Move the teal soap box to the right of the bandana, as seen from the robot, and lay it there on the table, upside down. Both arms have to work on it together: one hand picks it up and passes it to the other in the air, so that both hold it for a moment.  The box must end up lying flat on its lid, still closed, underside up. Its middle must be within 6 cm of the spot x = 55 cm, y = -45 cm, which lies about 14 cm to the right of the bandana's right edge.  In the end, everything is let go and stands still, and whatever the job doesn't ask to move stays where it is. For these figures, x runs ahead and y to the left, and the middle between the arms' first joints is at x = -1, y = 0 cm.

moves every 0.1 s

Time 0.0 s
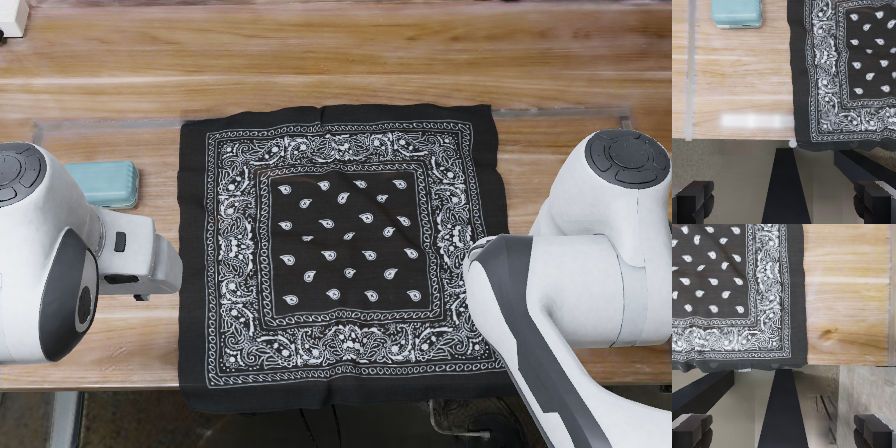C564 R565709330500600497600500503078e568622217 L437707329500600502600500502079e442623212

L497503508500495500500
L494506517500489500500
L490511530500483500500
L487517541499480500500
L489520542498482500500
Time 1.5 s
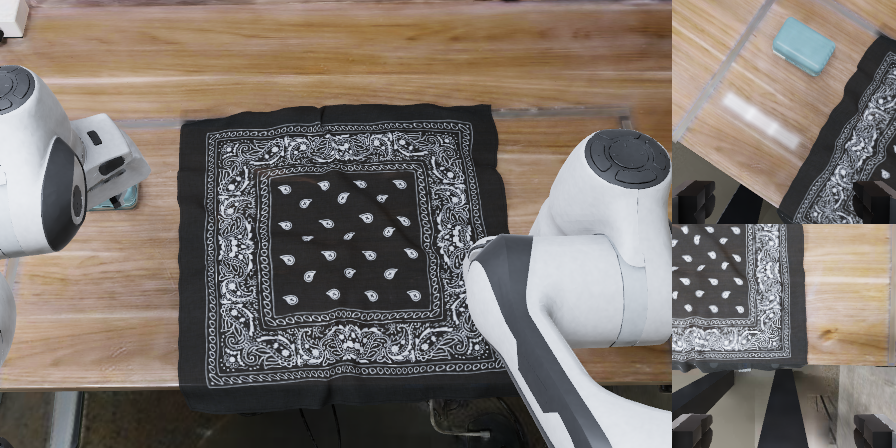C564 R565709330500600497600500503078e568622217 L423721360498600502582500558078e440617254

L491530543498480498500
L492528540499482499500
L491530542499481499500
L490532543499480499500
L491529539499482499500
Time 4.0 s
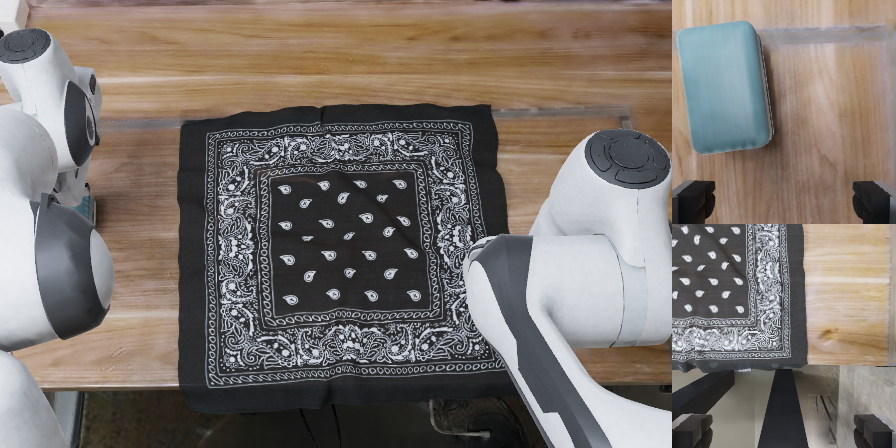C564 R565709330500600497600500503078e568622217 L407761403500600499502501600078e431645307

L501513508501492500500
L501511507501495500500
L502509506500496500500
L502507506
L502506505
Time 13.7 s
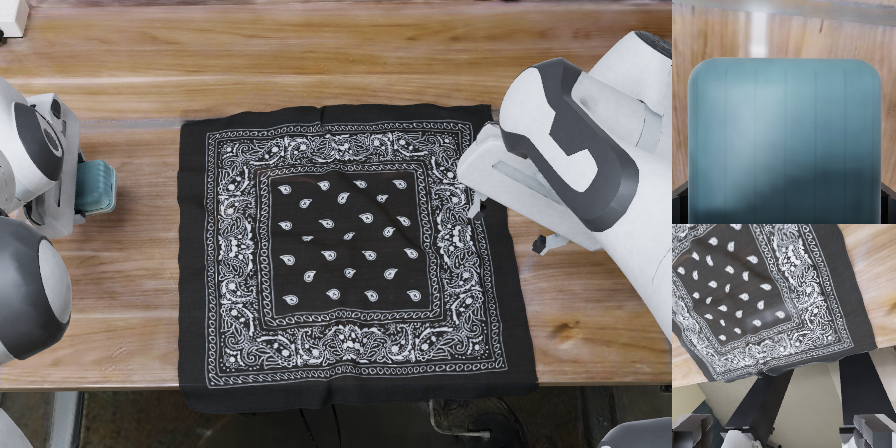C564 R557717354459587471588529462078e568617262 L408758390524597501491501600076e426638298

R490513524488509509500 L531476492501500487490
R488513527487511510500 L538474491501500484490
R492511522489508507500 L528480492500500489490
R492512523489508508500 L529480491500500489490
R490513524488509509500 L532480491500500487490
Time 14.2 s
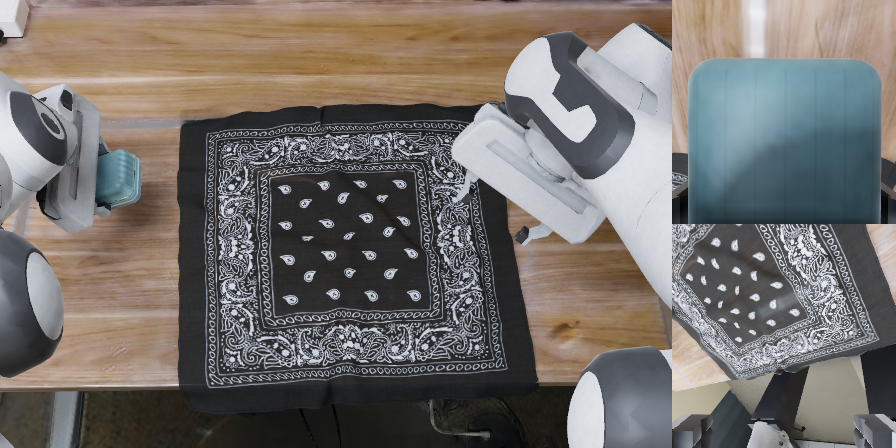C564 R553721360448579467581532451078e568620273 L421751389541591502492502600076e426635295

R489513526487511510500 L539479491501500484490
R493511521490508508500 L528484492500500489490
R492513522489508508500 L529485492500500489490
R490513522489509509500 L532485492500500488490
R488513524487511510500 L539483492500500485490
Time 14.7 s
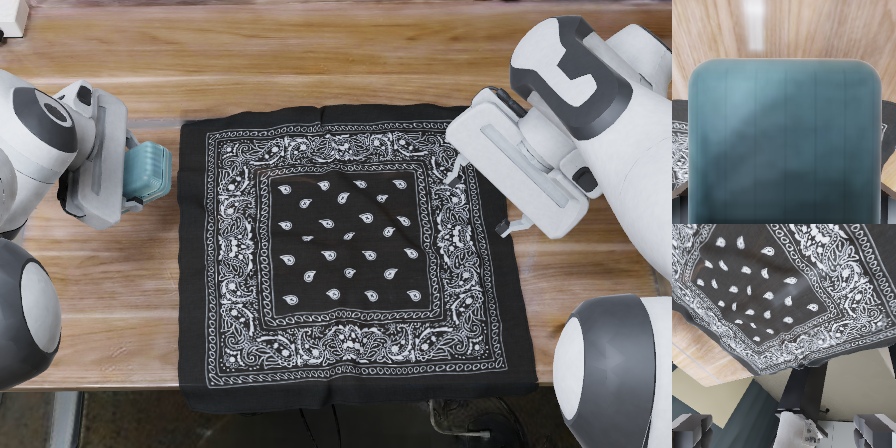C564 R549724366437569465571534439078e568624283 L435745388558582503493502600076e427633293

R491511520490508508500 L529487492500500489490
R491512521489508508500 L530487492500500489490
R488512521489509509500 L532487492500500487490
R485512523487510511500 L539486491500500485490
R488511519490508508500 L528489492500500489490
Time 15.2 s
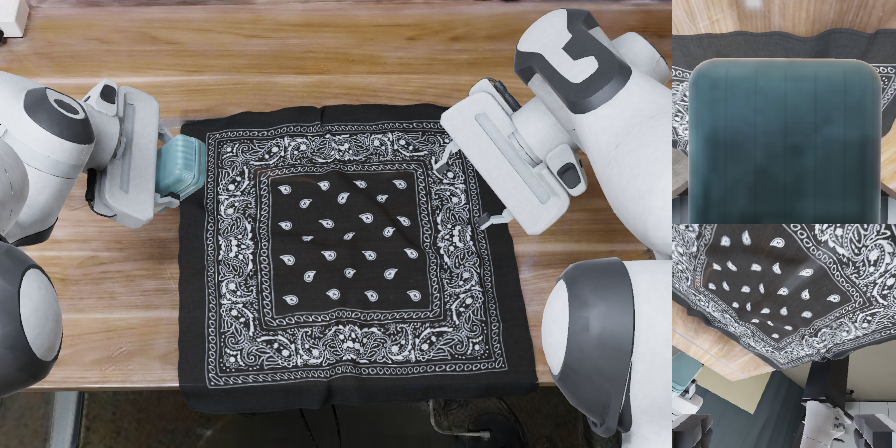C564 R545727371427559466561533428078e568629291 L449740388572569503495501600076e427632292

R487512519489508509500 L530490492500500489490
R484512520489508510500 L532490492500499487490
R481511521488510511500 L539489492500500485490
R486510517490507509500 L528493492499500489490
R485510517489507509500 L530494493499500489490
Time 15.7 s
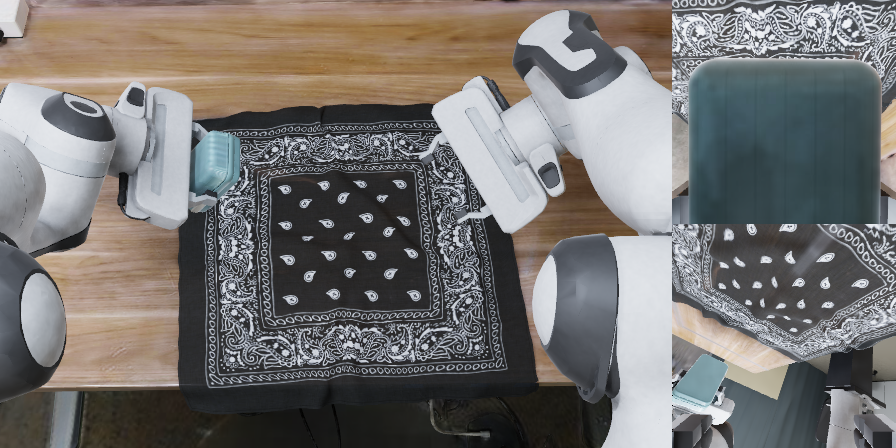C564 R539731376418548468550531419078e569633298 L463736387583556503495501600076e428632292

R483510517489508510500 L533494494499500487490
R479510519488510511500 L540494495499500484490
R484508515490507509500 L529498495499500489490
R483509514490507509500 L531501497499500488490
R481508514489508510500 L534502498499500486490
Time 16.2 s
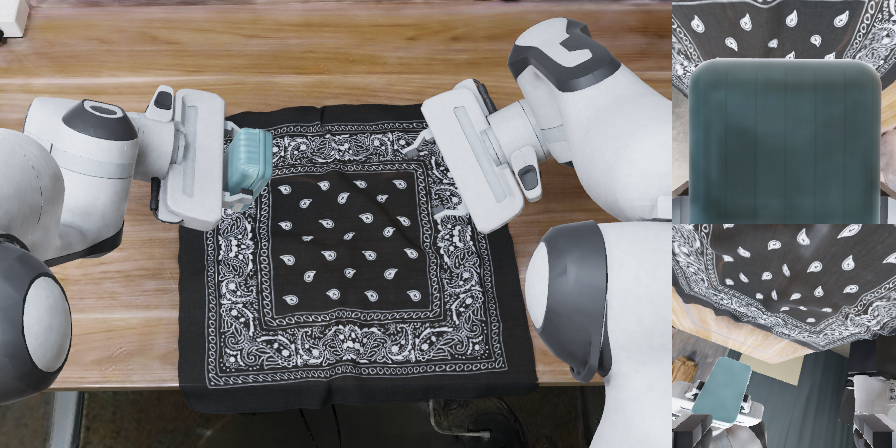C564 R533734380411537473539527412078e569637303 L477732385591541504496500600076e429633293

R478507515488510512500 L541502498499500483490
R483506512490507509500 L531505499499501487490
R482507511490507510500 L533506499498501487490
R481505511489508510500 L534506501498501486490
R479504512489509511500 L536504502499500485490
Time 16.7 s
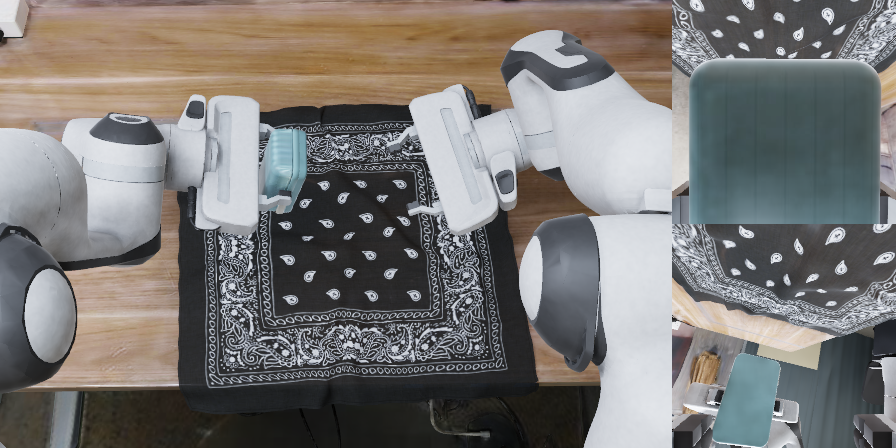C564 R525735383406526479526520406078e569640306 L490730384597524504496500600076e429635296

R482505509490507510500 L532505503499501487490
R481505507490507510500 L528506504499501487490
R481504506490508510500 L523506506499501487490
R481503505490508510500 L519506506499501487490
R483503503491507509500 L516507506498501488490
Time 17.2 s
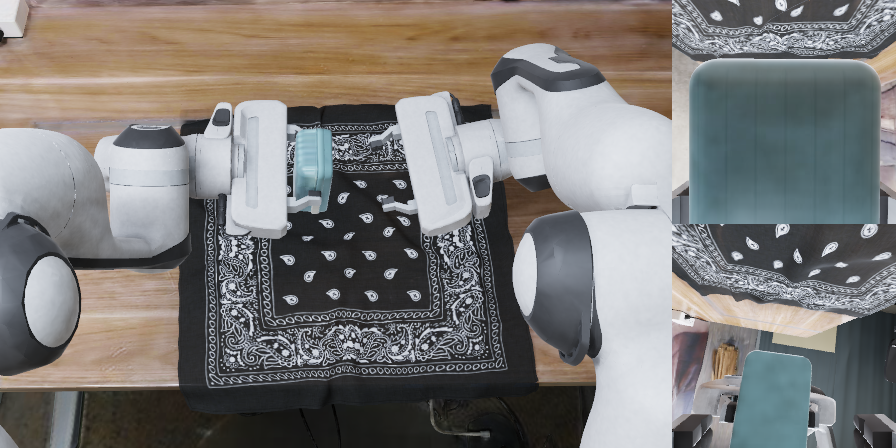C564 R518736385402515486516513402078e568643308 L500729384600508503497499600076e428640301

R487503503492506508500 L514508506498501490490
R489503503491507508500 L509508506498500493490
R491502503491508508500 L506507505498500496490
R491502502490508509500 L503507505499500497490
R491503502490508509500 L502506504
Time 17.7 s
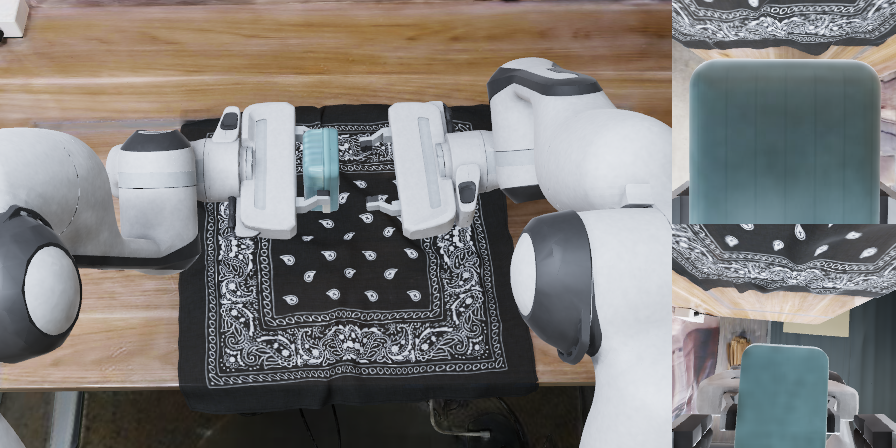C564 R513736385400506493508506400078e568643309 L502730385600501503497499600076e427643304

R492503501491507508500 L501506504
R495503501494505506500 L501506503
R498503501496503504500 L501506503
R500502502497502503500 L501505502
R500502503497501503500 L501503501
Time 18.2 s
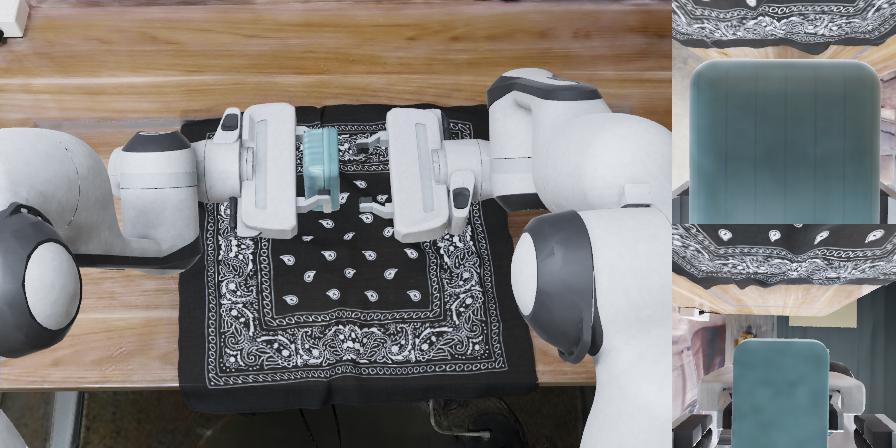C564 R512736385400502496504502400078e568644309 L502731385600500503497499600076e426644305

R500502503497501503500
R499502502498501502500
R499502502
L501498499
L500499498
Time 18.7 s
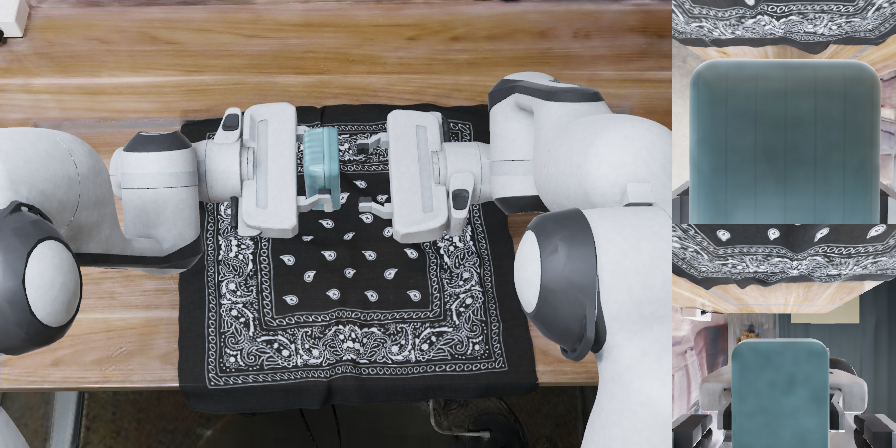C564 R512737385400500498502500400078e569644310 L503731386600499503497500600076e426645305

hold
hold
hold
hold
hold
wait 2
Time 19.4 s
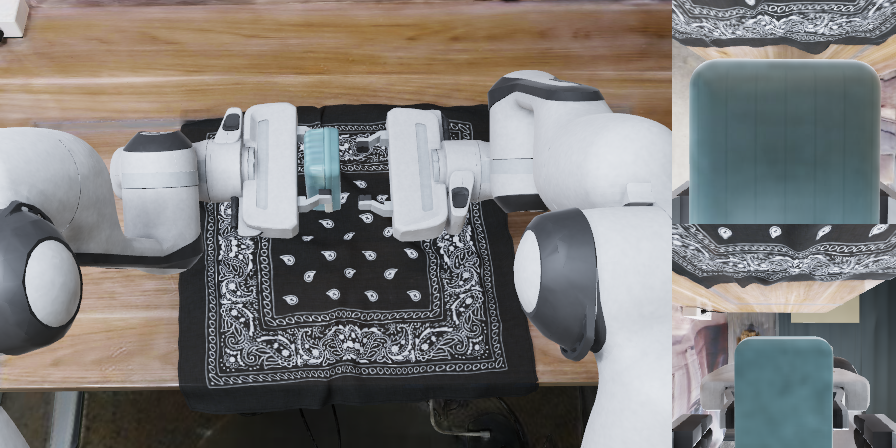C564 R512736386400500498502500400078e569645310 L503731386600499503497499600076e426645305

hold
R496502499
R492502499
R488502499
R485502500
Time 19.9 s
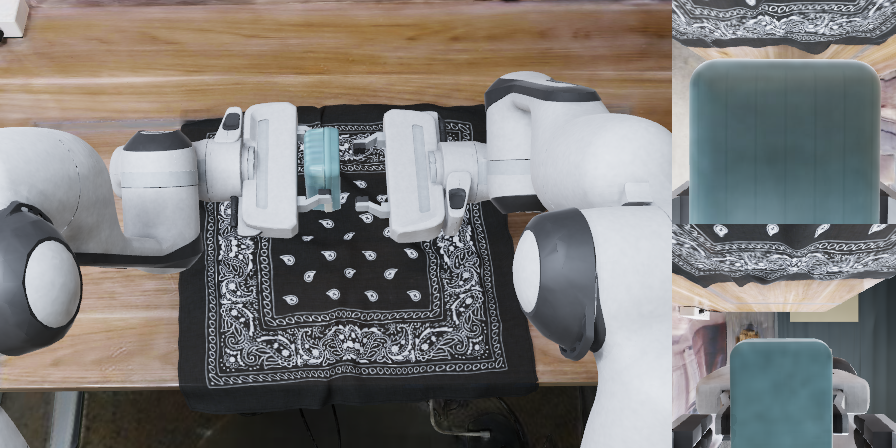C564 R510737385400499497503500400078e568645310 L503731386600499503497499600076e426645305

R488502500
R489502501
R489503502
R492503502
R491504502
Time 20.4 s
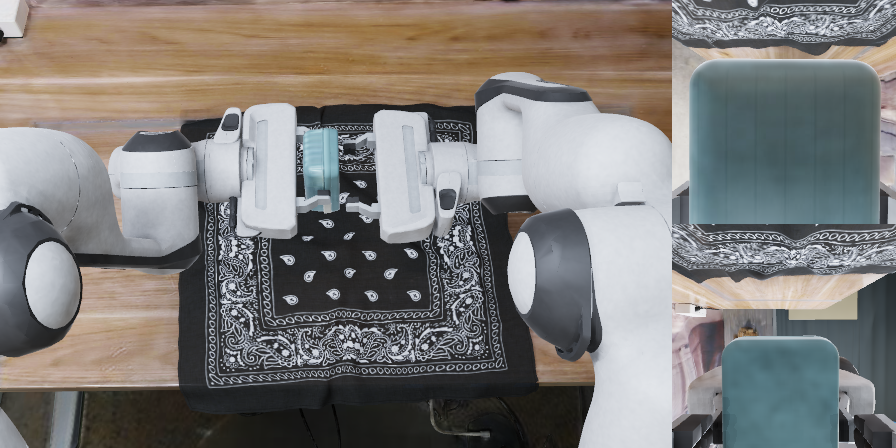C564 R507736385400498496504500400078e567645311 L502731385600500503497500600076e426644305

R491504502
R491504502
R491504502
R493504502
R495503502
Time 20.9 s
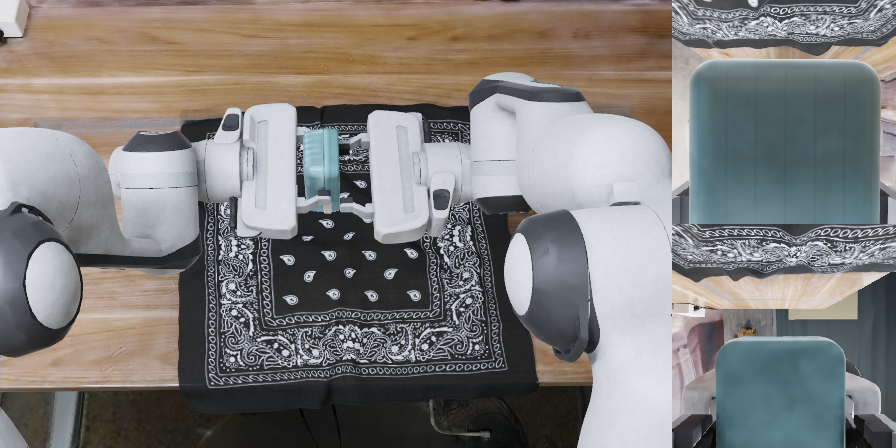C564 R505736385400498496504500400078e567645311 L503731385600500502498500600076e426644305

R496503502
R497503502
R497503501
R498501500
R499500500
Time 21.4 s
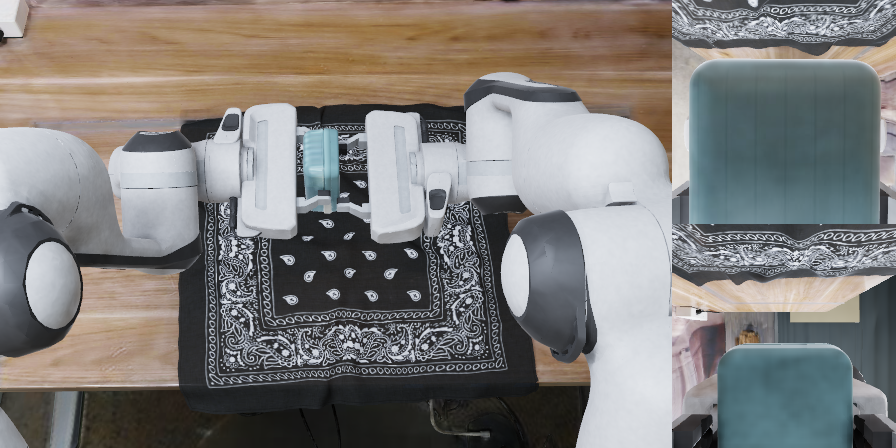C564 R504737385400500497503500400078e566645311 L503731385600500502498500600076e426644305

hold
hold
hold
R501499499500500500491
R501499499500500500491
R501499500500500500483
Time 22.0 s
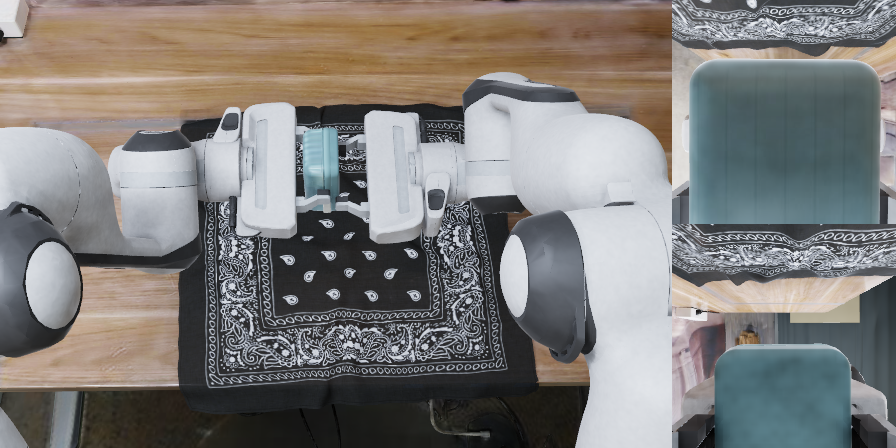C564 R504738385400500497503500400074e566645311 L502731385600500503497500600076e426644305

R502499500500500500491
R502499500500500500491
R502499500500500500491
hold
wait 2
L501500500499500500514
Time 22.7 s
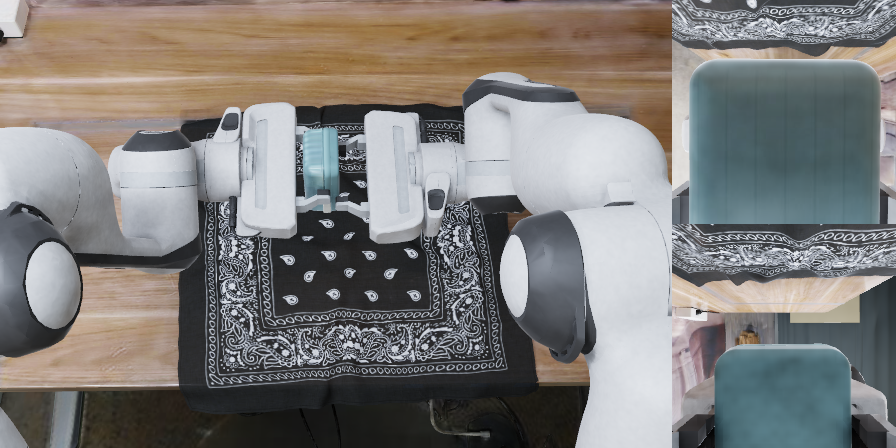C564 R504738385400500497503500400074e566645311 L502731385600500503497500600076e426644305

hold
hold
hold
hold
hold
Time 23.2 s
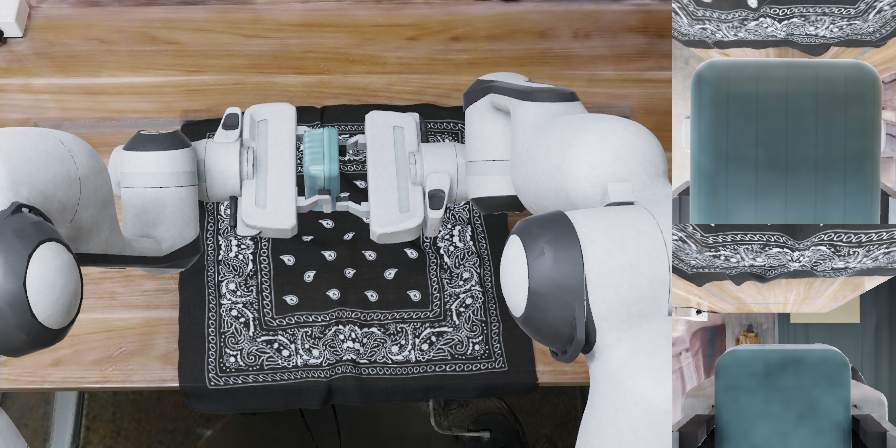C564 R504738385400500498502500400074e566645311 L503731385600500503497500600077e426644305

hold
R502499499 L497500500
R503499499 L494500500
R509499499 L487500499
R514499499 L480500499
R525499499 L468500499
R533498498 L458498498
R540498496500498496490 L451496497
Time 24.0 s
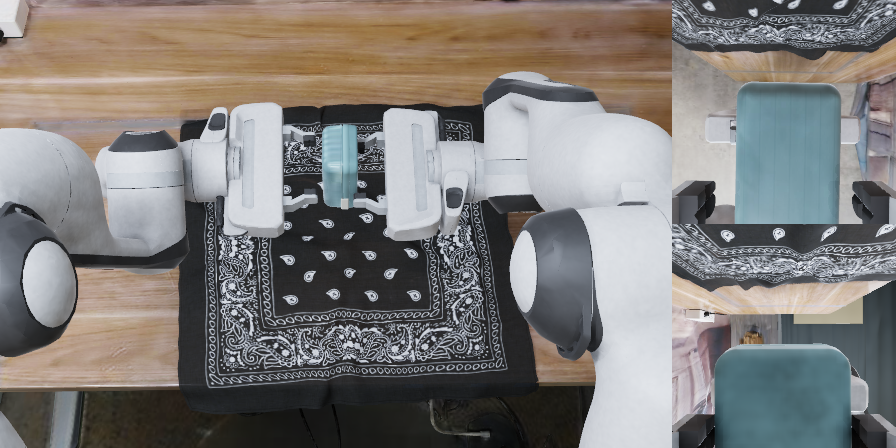C564 R512738387400501500500500400074e568645310 L496732386600500504496501600077e425644304

R543499495500498492490 L448493497
R538499494500497490490 L453493497
R536498493499497486490 L456491497
R536498493498497483490 L458490496
R532500494497498482490 L462490496
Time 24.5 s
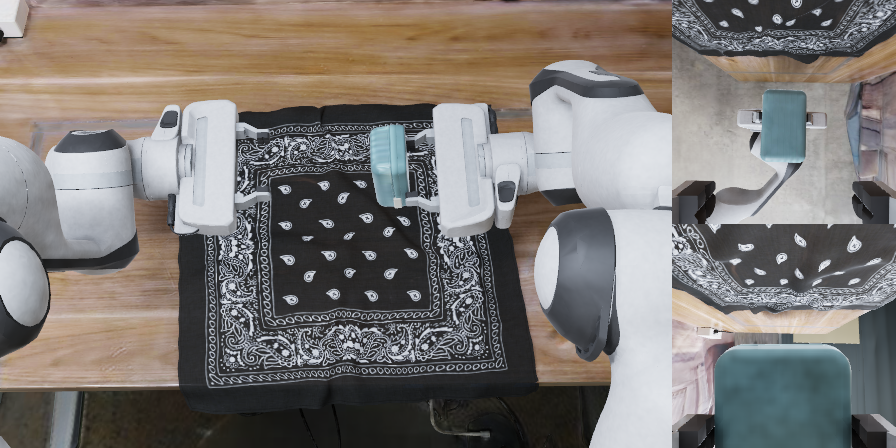C564 R530738388401516499501502400074e572642307 L480729386600500504496501600077e420642301

R534500494497498480490 L465491496
R536501493497498479490 L469491497
R533502492497498481490 L474493497
R534503493498499480490 L481495497
R536504493498499479490 L487497498
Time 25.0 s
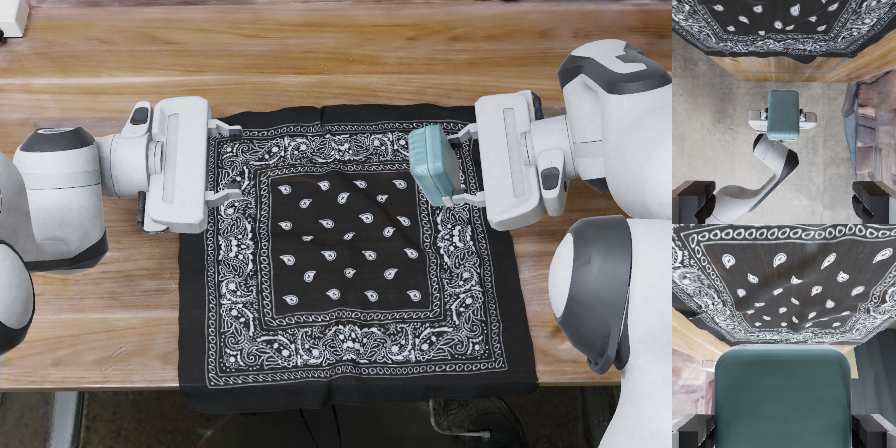C564 R545738388407536499502502400074e574637303 L472726385600500504496501600077e418641299

R532505493498499480490 L492499498
R533505493497499480490 L494500498
R534505494497499479490 L494500498
R531506494497499481490 L494500498
R533506495498499480490 L494499499
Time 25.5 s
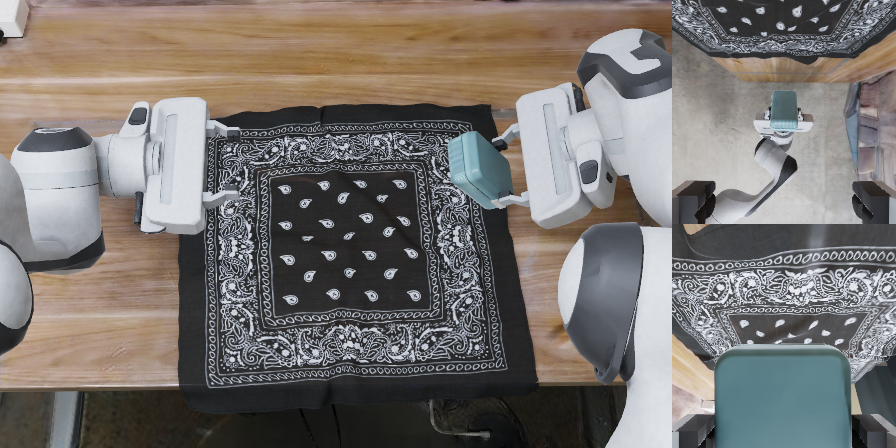C564 R564740388420560500502502400074e574634299 L471726384600500503497501600077e418641299

R535507496498499479490 L494499500
R533507497498499480490 L496499501
R534508498498499480490 L499500502
R535509498498499479490
R532509499498499481490 L502501501
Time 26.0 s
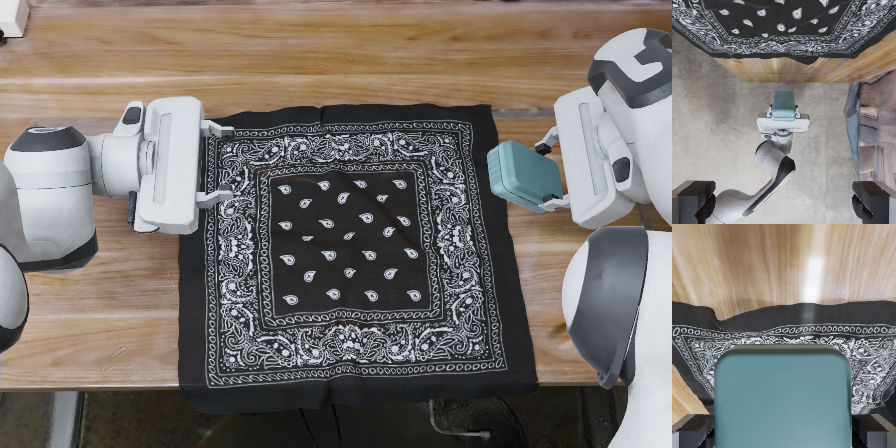C564 R579742387435576500502502400074e574633297 L470726384600500503497501600077e417641298

R534510500498500480490 L502501501
R535512500498500479490 L502501501
R533512501498500480490 L502501501
R533515501498499480490 L502501501
R534520501498499480490 L501501501
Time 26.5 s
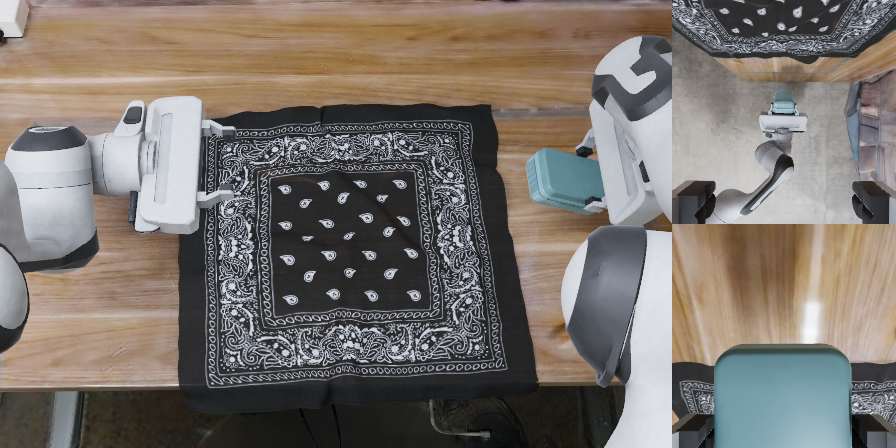C564 R596745388458591501502502400074e574633297 L470726384600500503497500600077e417641298

R531523501497499481490
R531530501497499480490 L500502501
R531536502497499479490 L500502501
R527537502497499479490 L500502501
R523542502497500479490 L500502501
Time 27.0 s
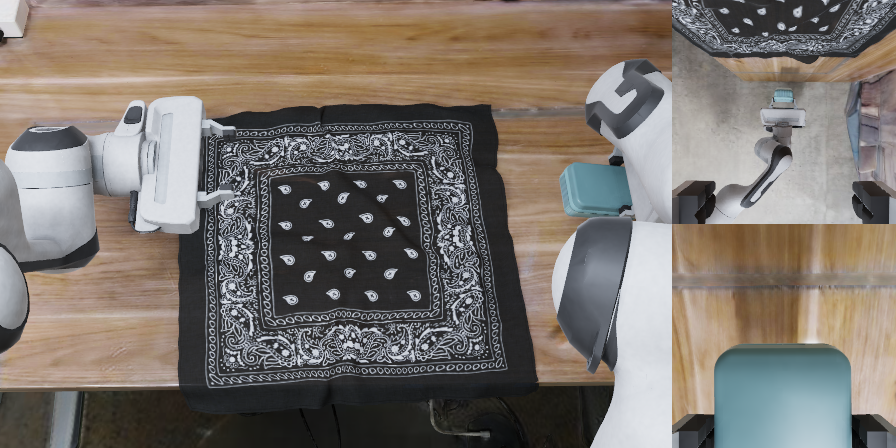C564 R610751388478597502502502400074e573635300 L470726384600500503497500600077e417641298

R518543502498500480490 L500502501
R513542503498499482490
R508536502498499485490
R504531502498499490490
R501527502498499493490
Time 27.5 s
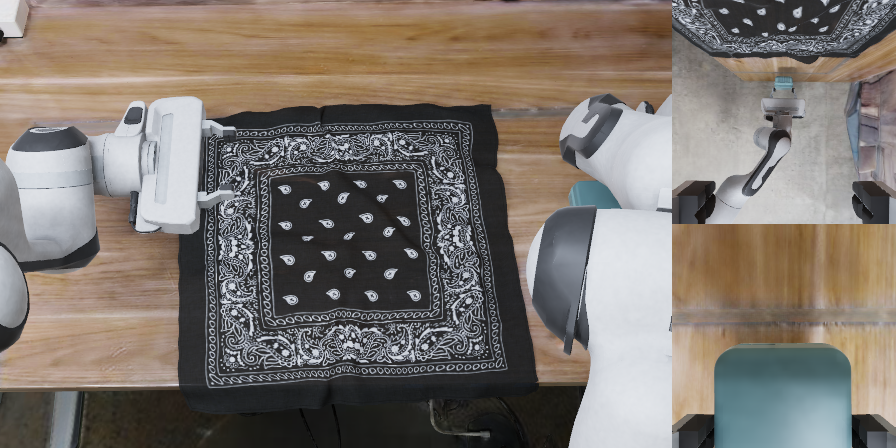C564 R616763388496600501502502400074e570641307 L470726385600500503497501600077e417641299

R500524502498499495490
R499521503498499496490
R497518504499499497490
R496517505
R496518506
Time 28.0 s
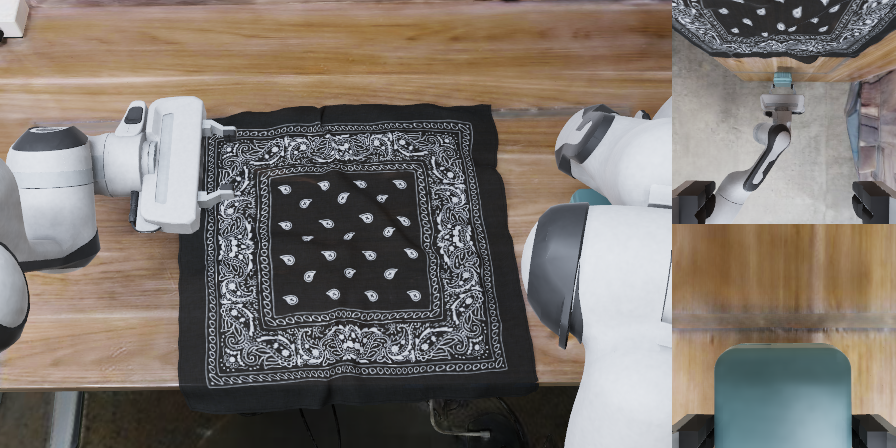C564 R618767387499600501502501400074e570643309 L470726385600500503497501600077e417641299

R495518506
R494518506
R494518506
R495516507
R495514507
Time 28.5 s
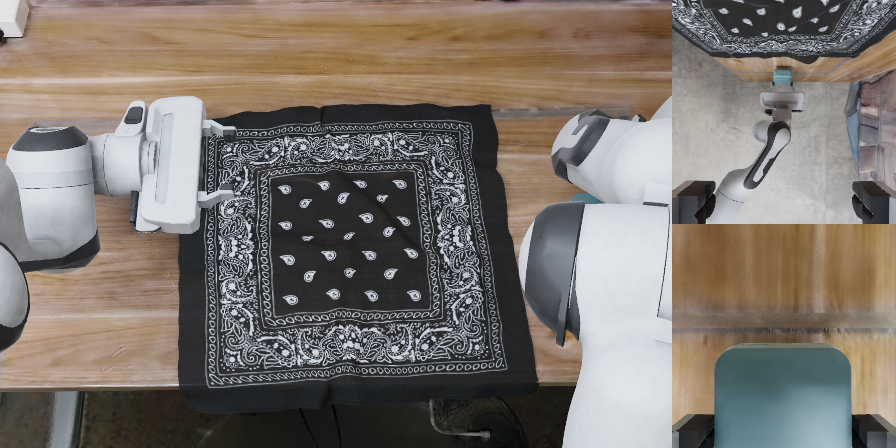C564 R618770387500600500503500400074e570644310 L470726385600500503497501600077e417641299

R495512507
R495511507
R495511507
R495511507
R495510507
R497508505
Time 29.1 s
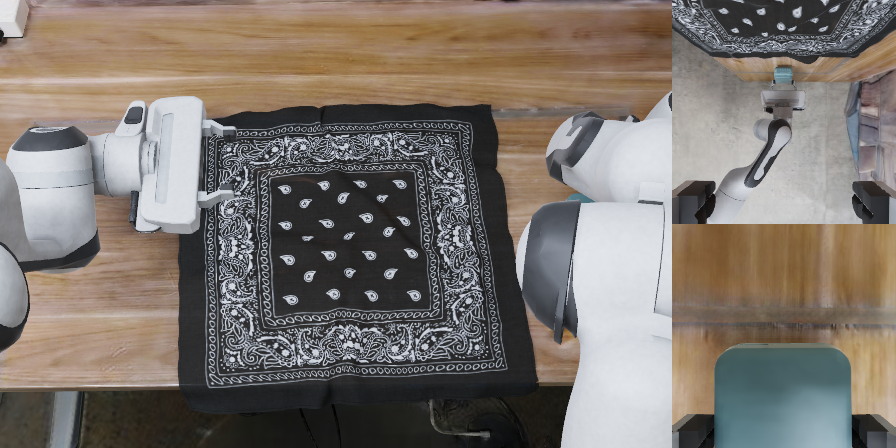C564 R616772388500600500504500400074e570646311 L470726385600500503497501600077e417641299

R499505503
hold
R501498500
R500498499
R499498499
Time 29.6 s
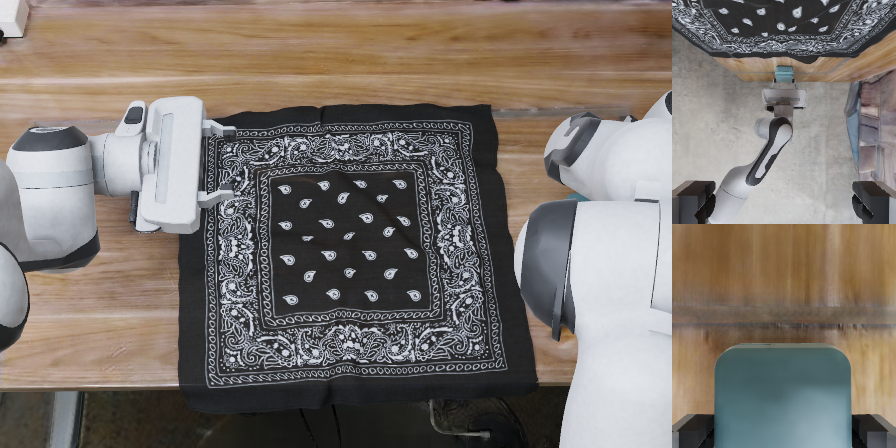C564 R616773389500600500503500400074e570647312 L470726385600500503497501600077e417641299

R499498499
R498498499
R498498499
R499498499
R499498499
R499498499
R499499499
R499500499
hold
R499501499
R499501499500500500514
R499501499500500500505
R500501499500500500505
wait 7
R500497499
R500494499
R500485499
R500476499
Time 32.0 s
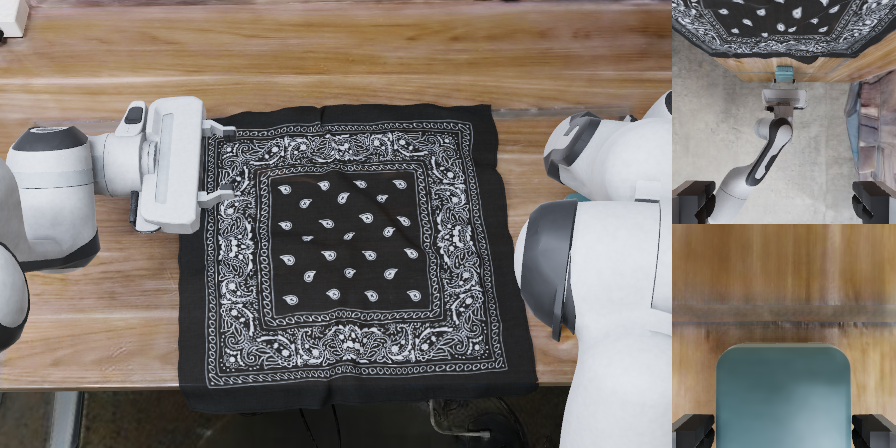C564 R616773389500600501503501400076e570646311 L470726385600500503497501600077e417641299

R500461498
R500449496
R499442494
R498441492
R497457491497500500500
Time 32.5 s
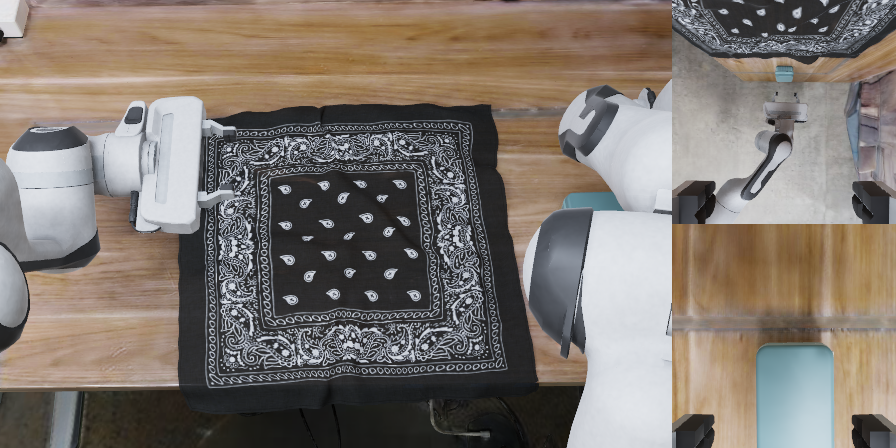C564 R617756391499600503502503400076e569640305 L470726385600500503497501600077e417641299

R497474490497500500500
R498490490496499499500
R500498490496499498500
R500500492496499498500
R501499493496499498500
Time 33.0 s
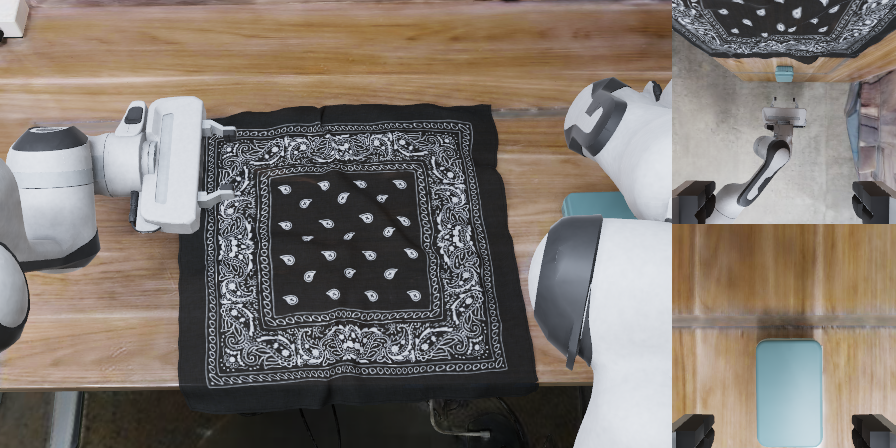C564 R616753389499600502502502400076e569636302 L470726385600500503497501600077e417641299

R501498495497499498500
R500497497
R500498499
hold
hold
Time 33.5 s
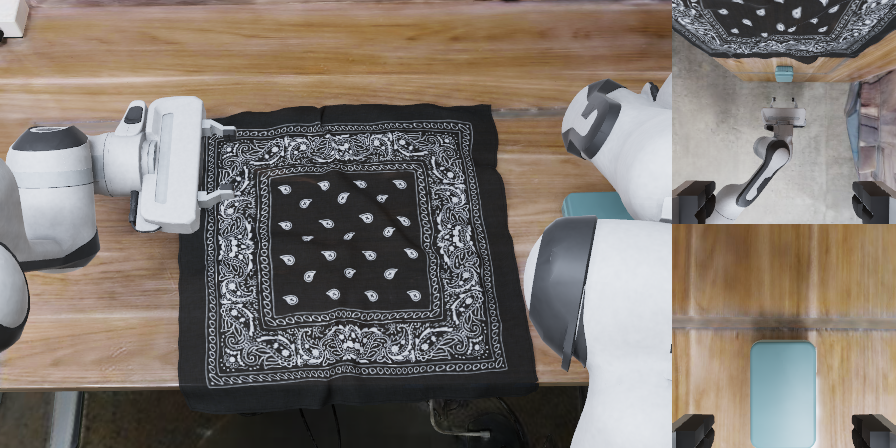C564 R616752389501600500503500400076e568636302 L470726385600500503497500600077e417641299

hold
hold
hold
hold
hold
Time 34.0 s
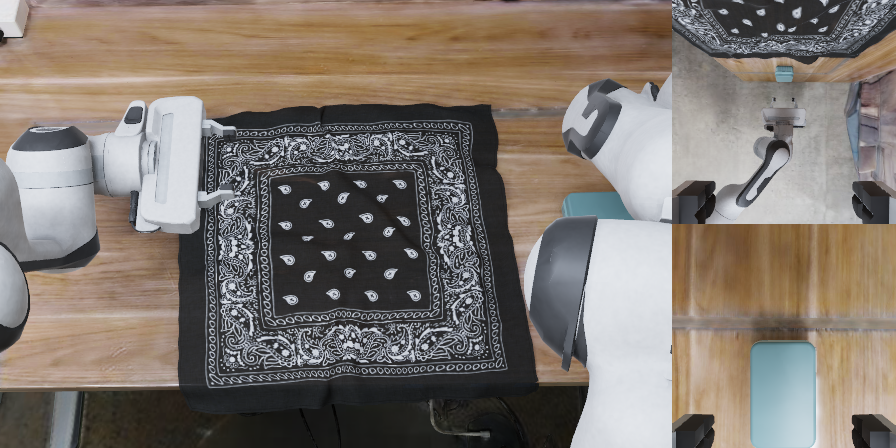C564 R616752389501600500503500400076e568636302 L470726385600500503497501600077e417641299

hold
hold
hold
hold
hold
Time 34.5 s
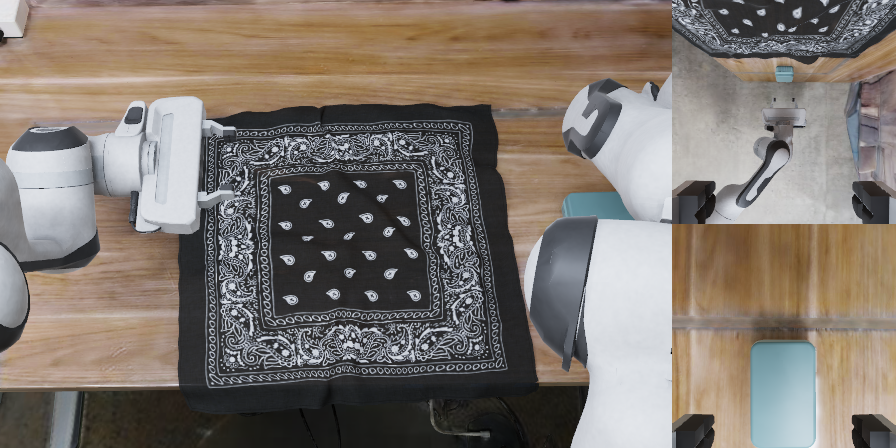C564 R616752389500600500503500400076e568636302 L470726385600500503497501600077e417641299

done
